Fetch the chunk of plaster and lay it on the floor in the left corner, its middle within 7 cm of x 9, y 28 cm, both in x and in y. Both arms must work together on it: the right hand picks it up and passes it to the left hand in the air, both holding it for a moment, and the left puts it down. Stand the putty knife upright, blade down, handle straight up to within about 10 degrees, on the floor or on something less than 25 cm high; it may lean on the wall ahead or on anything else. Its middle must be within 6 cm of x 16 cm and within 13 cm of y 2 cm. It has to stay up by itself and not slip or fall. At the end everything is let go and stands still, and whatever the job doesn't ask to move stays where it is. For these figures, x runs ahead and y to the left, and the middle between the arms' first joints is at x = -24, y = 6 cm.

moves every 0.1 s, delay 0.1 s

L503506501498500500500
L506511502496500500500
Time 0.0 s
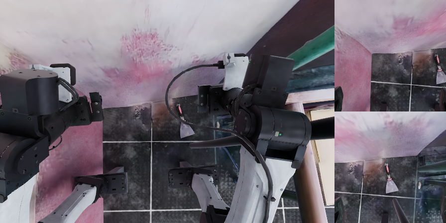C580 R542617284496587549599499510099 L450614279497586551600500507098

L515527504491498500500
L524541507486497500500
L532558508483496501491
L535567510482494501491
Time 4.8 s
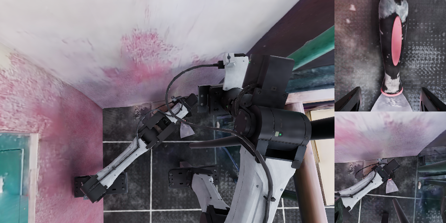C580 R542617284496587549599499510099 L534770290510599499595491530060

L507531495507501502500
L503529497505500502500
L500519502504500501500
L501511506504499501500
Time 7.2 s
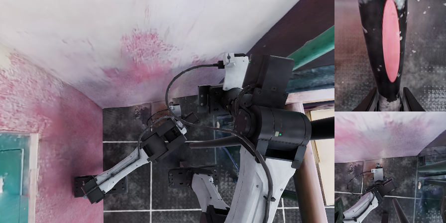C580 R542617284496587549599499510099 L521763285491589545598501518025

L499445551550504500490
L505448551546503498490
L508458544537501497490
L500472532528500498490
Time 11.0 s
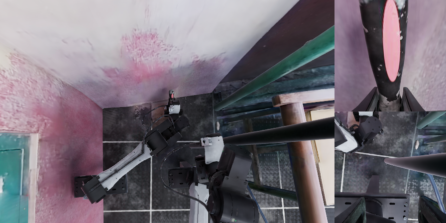C580 R543649237510594533597483517054 L518747310492524597600500509025

R538487483488483473500 L486506507511500507490
R531481485488479475500 L487507505509501506490
R527476488487477477500 L487510504507501506490
R522478489487479481500 L488512502505501505490
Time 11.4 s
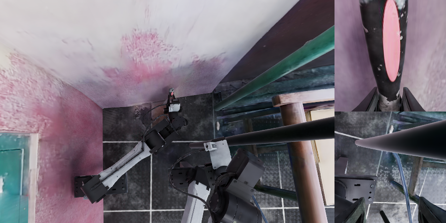C580 R554645232530592527587462531054 L517746314490512599600502510025

R519482489487483485500 L489515501503501504490
R513488490489487490500 L490516498501502503490
R509492492491490493500 L490517496500502503490
R504495495494493495500 L490516495499502503490
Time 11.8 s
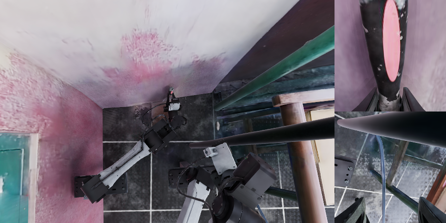C580 R559641230539589523576454547054 L517746317489508599599503511025

R502496497496495497500 L491516495499502503490
R502496498498498498500 L491516494499502503490
R501497498 L491516494499502502490
R501497498 L491516494499502502490
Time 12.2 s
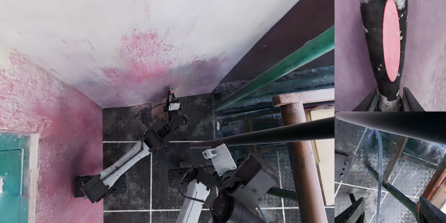C580 R560640229541589522573454551054 L516746317489507599599503511025

R500498498 L492515494498502502490
R500499499 L495509497
hold
L502499500
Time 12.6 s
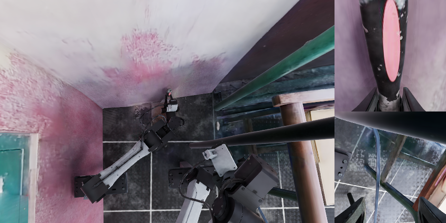C580 R560639229542588522572453552054 L514750315490509599599506510025

hold
hold
hold
hold
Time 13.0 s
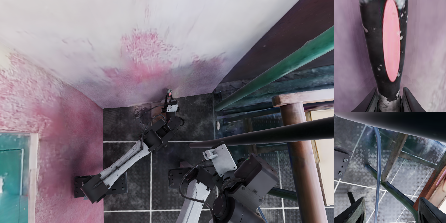C580 R560639229542588521572454552054 L514750315491509599599505509025

hold
hold
R497503501501500502500 L501499500500500500508
R494506502502501504500
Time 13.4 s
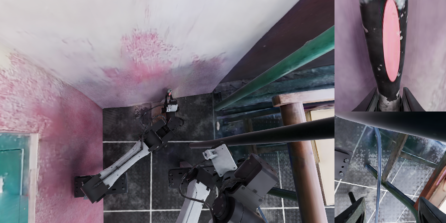C580 R560639229542588521572454551054 L514750315491509599599505509025

R485515506504504510500 L501499499500500500522
R477523508507506515500 L501499499500500500521
R465530511508508523500 L501499498500500500517
R458532511509510527500 L502499498500500500505
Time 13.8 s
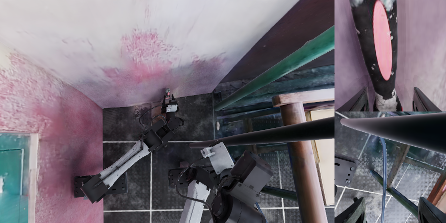C580 R557643231535591523576458549054 L514751315491509599599506509046

R448521519510506531500 L502497499498500500500
R442511525511504534500 L501495500496499499500
R439497540510503534500 L502489502490497497500
R439488553508503533500 L506482505486495495500
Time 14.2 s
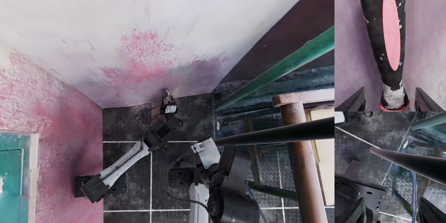C580 R543648237510594532585475547054 L512752313490513599599508509050

R453483572508509527500 L509477508483494493505
R467479585510517521500 L508478508482493492505
R490482591512524514500 L503488505480493493500
R505485593513527509500 L498499501477494496500
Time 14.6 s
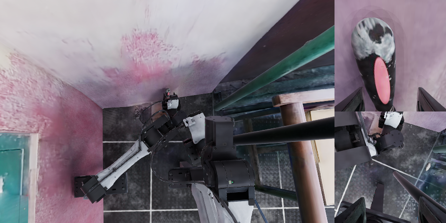C580 R531646256491594533591495540054 L515742316487527596599503513054

R516488583513525506500 L494506499478495498500
R522490573513523504500 L491506499480495499500
R520489553512517502500 L491505498484496499500
R515489538511512501500 L493504497487497500500
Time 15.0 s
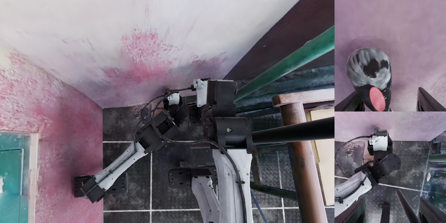C580 R534646279495592539598498518054 L515741317485543589599501516054

R509491523508507500500 L495503497491498500500
R506492514506504500500 L496502498494498501500
R505493510505502500500 L497499499497498501500
R504494508504502500500 L497497501
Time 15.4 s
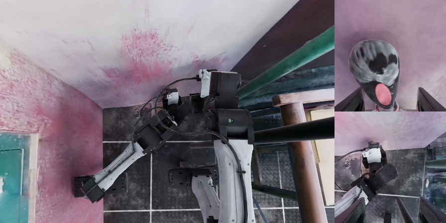C580 R536645285497590543599498511054 L514743316484550585598502517054

R504494507504501500500 L498495502
R504495507504501500500 L499494503
R503495506503501500500 L500494503
R501497504 L500495503
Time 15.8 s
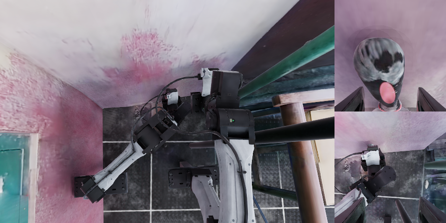C580 R537644286498589545600498509054 L514742316483551584598503518054

R500498502 L500498502
hold
hold
hold
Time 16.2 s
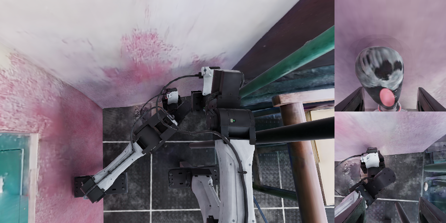C580 R537643287498588547600498509054 L514742316482552584598503519054

hold
L498500501500500500489
L496500501500500500489
L496500501500500500460
L497500500500500500460
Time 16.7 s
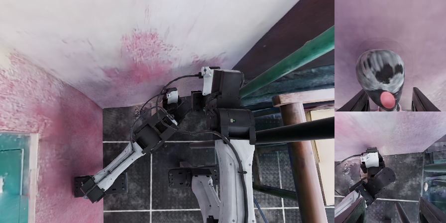C580 R537643287498588547600498509054 L513741317482551584598503519028

L499500499500501500472
L500500499500501500474
L500500499500501500474
L500500499500501500474
L500498497
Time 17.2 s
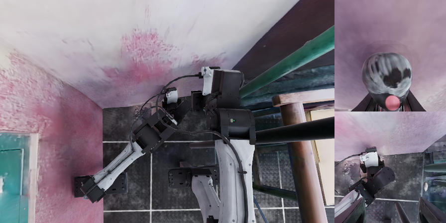C580 R537643287498588547600498509054 L513742317482551584598503519026

L501496495
L503490489
L506483485
L515477478501506499490
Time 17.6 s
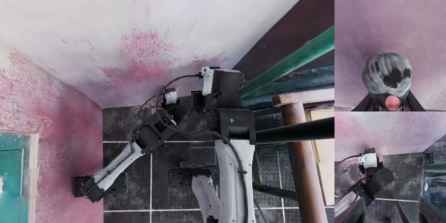C580 R537643287498588547600498509054 L511741315481552583598504519026

L525473472501511498490
L538477469501520497490
L547483471501527496490
L555489474501535495490
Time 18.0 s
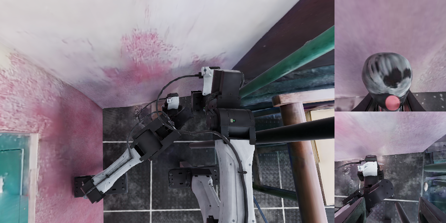C580 R537643287498588547600498509054 L516735307491553584600504508026

L559491474501541495490
L564490474502545494490
L569488473504548493490
L573486472506550491490
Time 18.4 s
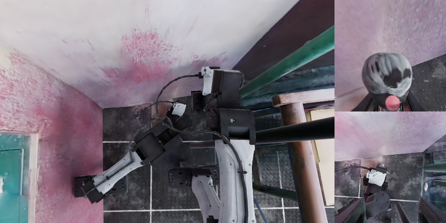C580 R537643287498588547600498509054 L528735298521557580596501473026

L572488468507552491490
L568494463507552491490
L564500460507553492490
L561504458507553492490
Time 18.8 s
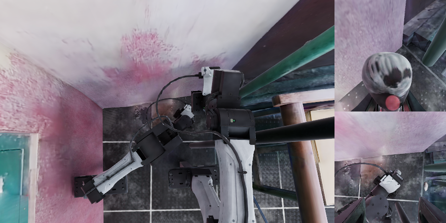C580 R537643287498588547600498509054 L546731291559551563574496433026

L558505456508553492490
L554504456508551491490
L550504457508550490490
L540507458507545492490
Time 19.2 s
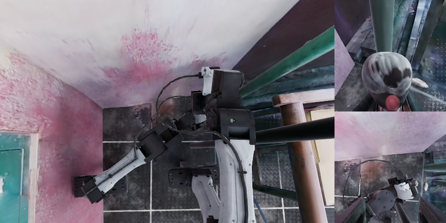C580 R537644287498588547600498509054 L564730282586542531536496407026

L531511459505540494490
L518515464503531497490
L510517469501524498490
L503518476500517500490
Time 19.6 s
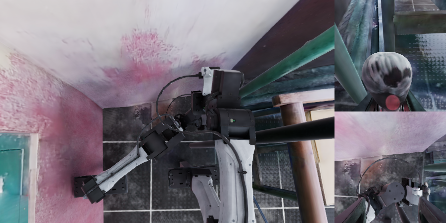C580 R537644287498588547600498509054 L575728275594533502501501400026

L499517481499511500490
L497516485499508500490
L497515487499506500490
L497515488499506500490
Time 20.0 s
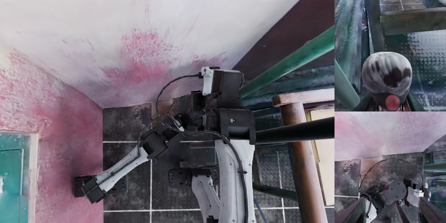C580 R537644287498588547600498509054 L575729273594533497496501400026

L497515489499505500490
L498513490499504500490
L499507494
L502498498
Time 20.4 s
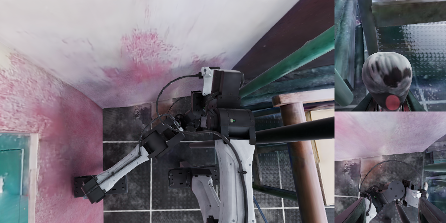C580 R537644287498588547600498509054 L574734270594534493493499400026

L504493500
L504493501
L502495501
L502495501
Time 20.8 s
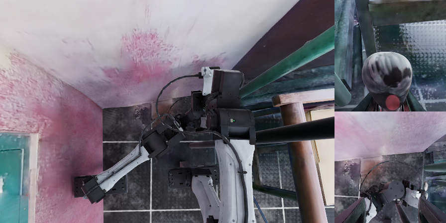C580 R537644287498588547600498509054 L574734270594534492492499400026

L502496501
L502496501
L501497501
L501497501
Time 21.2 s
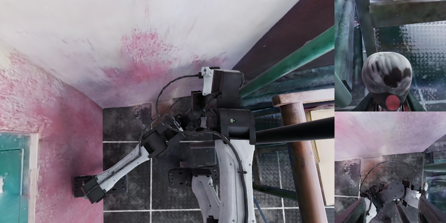C580 R537644287498588547600498509054 L574733270594533492492499400026

L501498501
L500498501
L500498501
L504499501
L508499501500499499490
L518500500500498498490
L525504499500497497490
